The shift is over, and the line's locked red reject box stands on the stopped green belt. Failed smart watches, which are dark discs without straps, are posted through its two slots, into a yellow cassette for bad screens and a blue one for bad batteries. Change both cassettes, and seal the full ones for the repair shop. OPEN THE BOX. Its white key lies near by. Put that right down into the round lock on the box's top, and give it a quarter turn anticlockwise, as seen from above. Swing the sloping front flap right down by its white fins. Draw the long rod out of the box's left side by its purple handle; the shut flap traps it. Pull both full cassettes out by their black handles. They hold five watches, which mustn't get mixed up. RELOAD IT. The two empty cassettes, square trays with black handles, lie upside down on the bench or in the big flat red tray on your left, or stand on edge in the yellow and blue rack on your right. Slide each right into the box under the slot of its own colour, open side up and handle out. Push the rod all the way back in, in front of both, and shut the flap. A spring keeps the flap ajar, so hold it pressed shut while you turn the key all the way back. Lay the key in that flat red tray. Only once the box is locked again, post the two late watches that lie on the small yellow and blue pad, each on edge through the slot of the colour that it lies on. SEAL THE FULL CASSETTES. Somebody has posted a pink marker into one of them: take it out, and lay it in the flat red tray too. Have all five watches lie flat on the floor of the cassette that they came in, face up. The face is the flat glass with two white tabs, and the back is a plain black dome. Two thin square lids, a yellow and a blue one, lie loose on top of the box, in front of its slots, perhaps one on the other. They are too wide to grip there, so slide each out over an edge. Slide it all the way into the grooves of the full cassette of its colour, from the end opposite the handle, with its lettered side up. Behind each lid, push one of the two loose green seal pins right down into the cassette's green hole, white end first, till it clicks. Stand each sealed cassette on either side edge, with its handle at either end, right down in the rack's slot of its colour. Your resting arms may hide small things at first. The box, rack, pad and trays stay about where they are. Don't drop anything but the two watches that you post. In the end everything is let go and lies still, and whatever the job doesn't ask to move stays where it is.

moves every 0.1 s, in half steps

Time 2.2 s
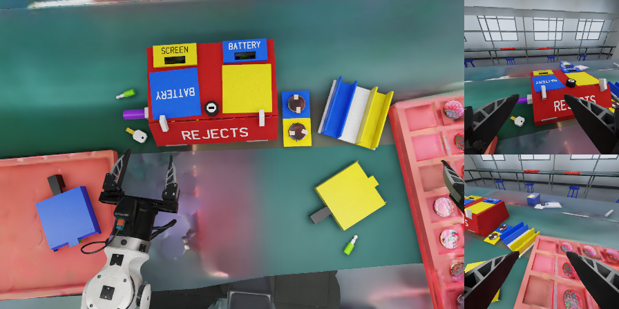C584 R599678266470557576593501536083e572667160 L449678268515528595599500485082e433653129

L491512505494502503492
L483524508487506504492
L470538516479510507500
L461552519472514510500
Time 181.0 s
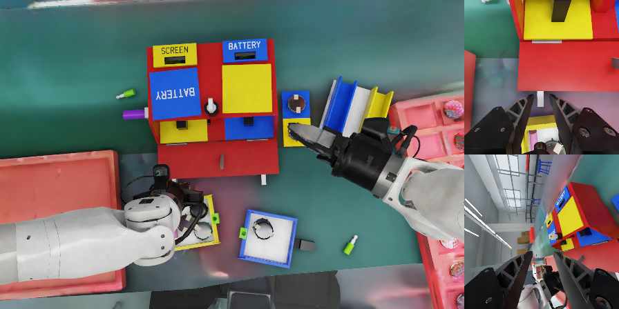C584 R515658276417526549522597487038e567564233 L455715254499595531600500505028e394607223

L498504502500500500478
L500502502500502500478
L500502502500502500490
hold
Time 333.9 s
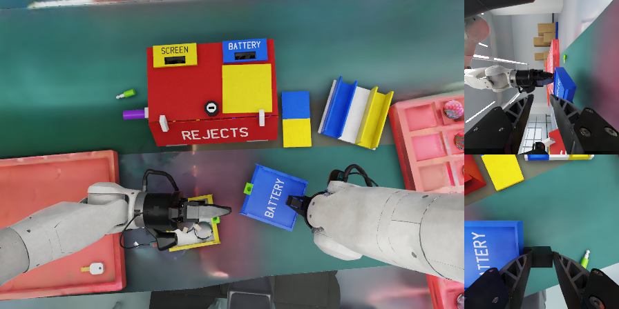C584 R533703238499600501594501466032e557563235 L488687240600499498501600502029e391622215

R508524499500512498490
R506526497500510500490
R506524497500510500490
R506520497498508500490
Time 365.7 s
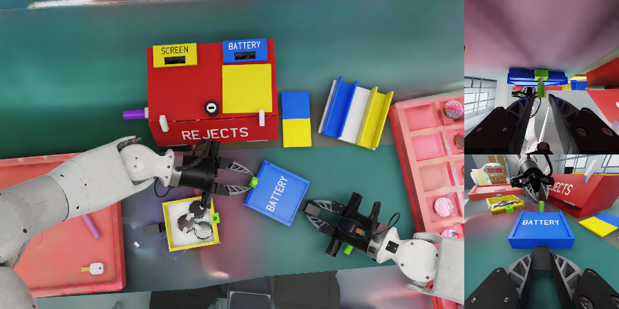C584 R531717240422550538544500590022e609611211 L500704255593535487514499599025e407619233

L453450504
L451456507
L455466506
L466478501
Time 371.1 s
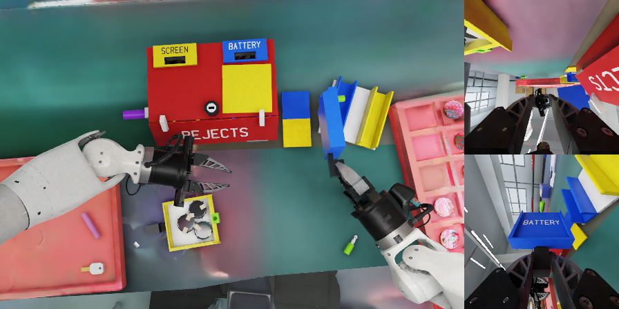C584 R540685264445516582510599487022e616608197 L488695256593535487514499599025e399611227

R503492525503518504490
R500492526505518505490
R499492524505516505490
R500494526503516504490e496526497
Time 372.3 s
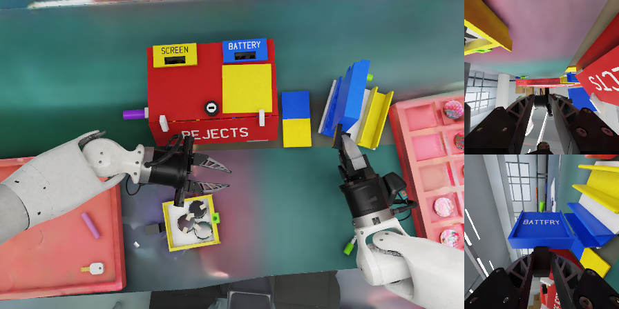C584 R543684279472509596500600490022e612620200 L488695256593535487514499599025e399611227

R500496516504508503490
R502498514502508502490
R500498512502506502490
R501498510
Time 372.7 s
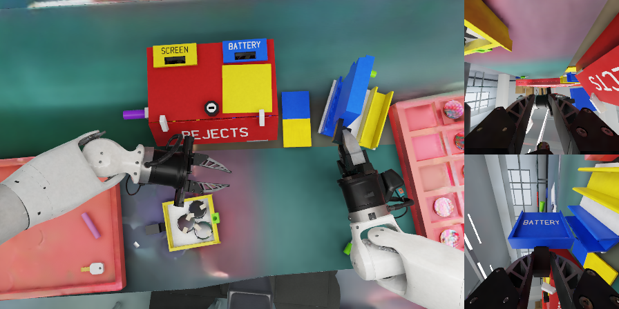C584 R544684281477508597498600491022e612624199 L488695256593535487514499599026e399611227

R499498510502504502490
R500498512502506502490e498520488
R499496508
R499500504
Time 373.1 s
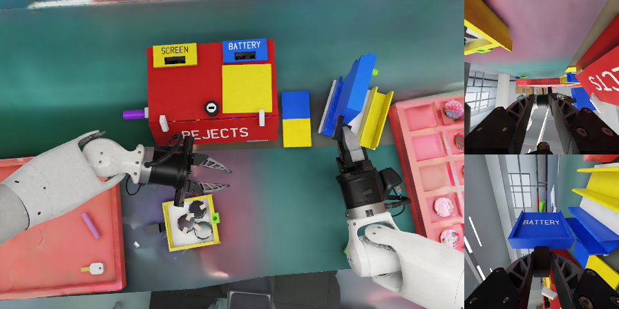C584 R544685283480508598497600491022e611627197 L488695256593535487514499599026e399611227

R498502502
R498504502e498518484
R498504502e499520480
R502508500
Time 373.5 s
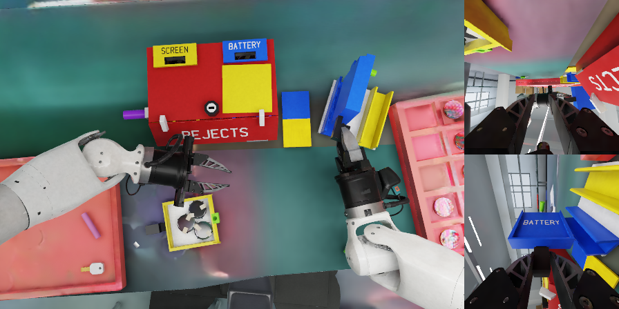C584 R544687283480508598497600491022e611629195 L488695256593535487514499599026e399611227

R500506502
R496502501
Re498512488
R498496502e500510486
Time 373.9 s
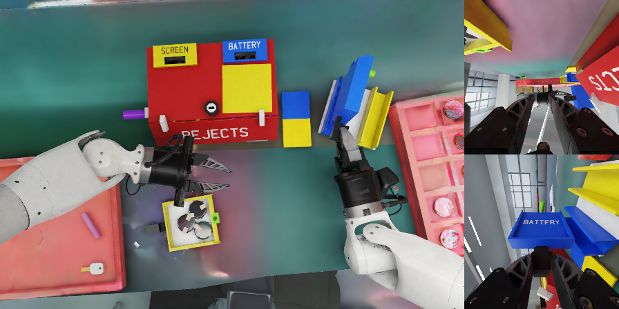C584 R544688283479508598497600491022e611631194 L488695256593535487514499599026e399611227

hold
R500496502
R498494502
R498494502
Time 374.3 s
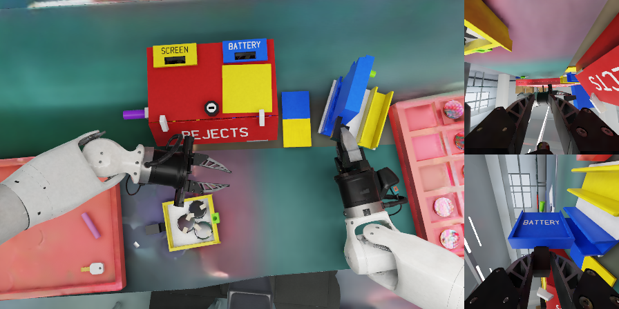C584 R544688283480508598497600491022e611631193 L488695256593535487514499599026e399611227

R500496502
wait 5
R500504498
R501508496
R499512496502500500490
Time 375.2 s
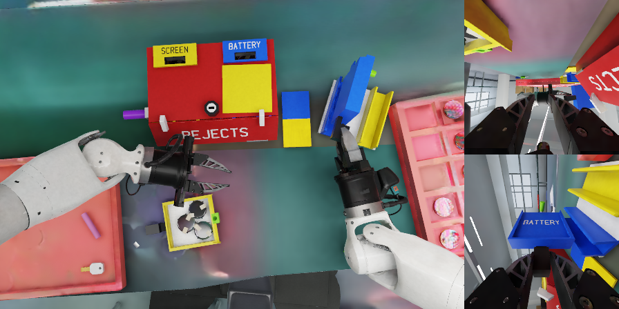C584 R544688283480507598497600493022e610632193 L488695256593535487514499599026e399611227

R499512496e496518483
R499512496e497518479
R502514498
R500514500
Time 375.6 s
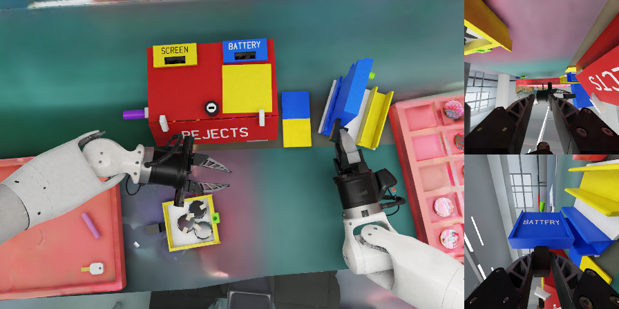C584 R544690283479506598497600493022e610635191 L488695256593535487514499599026e399611227

R500512500
R500508500
R500508498e496512483
R500510498e496516481
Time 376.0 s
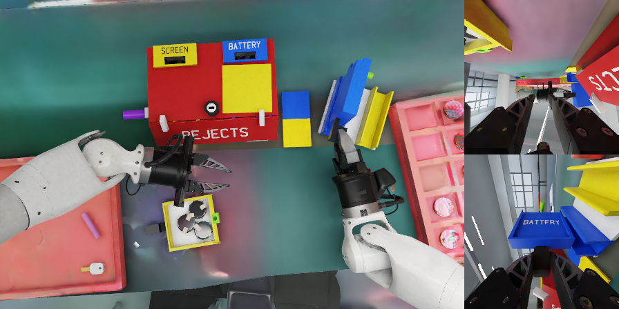C584 R544692283479506598497600494022e609636190 L488695256593535487514499599026e399611227

R502516498
R500514500
R498508500
R500504500
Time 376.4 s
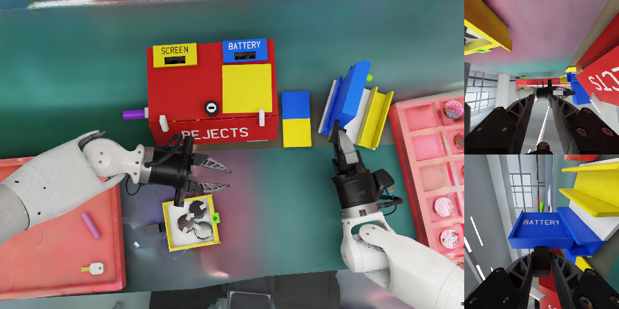C584 R544694283480506598497600493022e608638189 L488695256593535487514499599026e399611227

Re499504492
Re499504492
hold
hold
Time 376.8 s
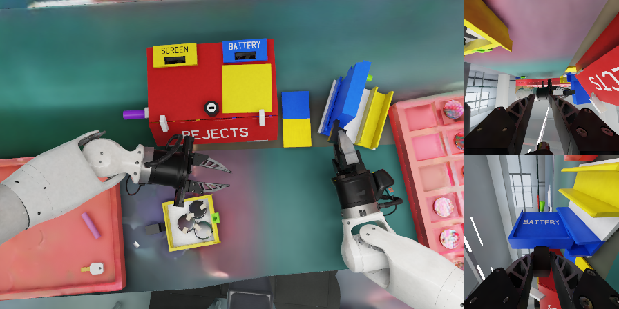C584 R544694282479506598497600493022e608638188 L488695256593535487514499599026e399611227

hold
hold
hold
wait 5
R498512500
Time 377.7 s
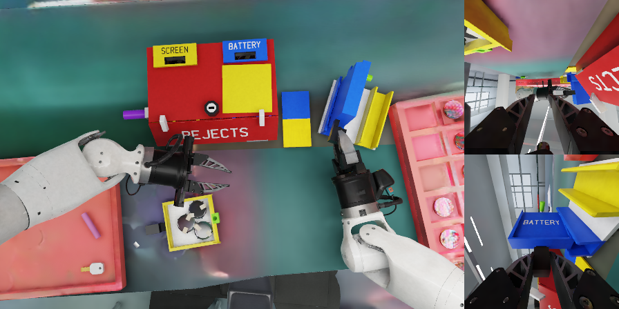C584 R544694283479506598497600493022e608639188 L488695256593535487514499599026e399611227

R498524500
R500520500
R500520498
R500520498
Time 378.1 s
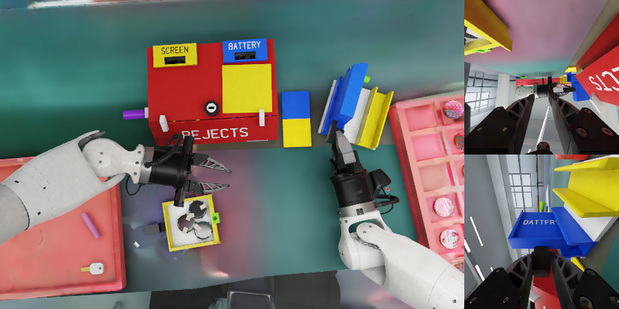C584 R544698283480506598497600493022e606641188 L488695256593535487514499599026e399611227

R498516498e492518487
R500506498500500500514e494512487
R500502500
hold
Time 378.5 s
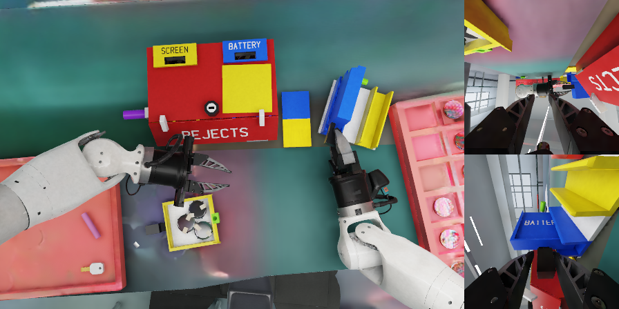C584 R543700283479506598497600493034e605643187 L488695256593535487514499599026e399611227

R500502500500500500490
R502502498500500500489
R500502498500500500493
hold
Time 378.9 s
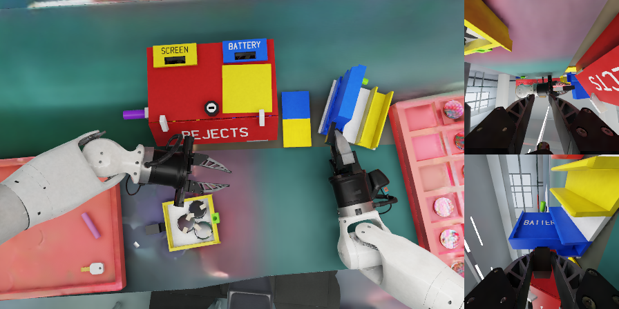C584 R544700283479506598497600493024e605643187 L488695256593535487514499599026e399611227

hold
hold
R500500500500500500511
R500500500500500500511
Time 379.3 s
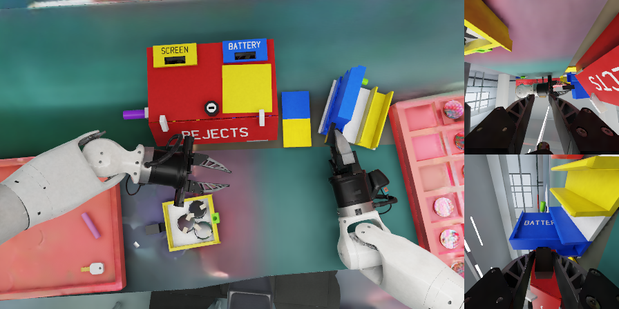C584 R543700283479506598497600494031e605643187 L488695256593535487514499599026e399611227

R500500500500500500507
hold
hold
hold
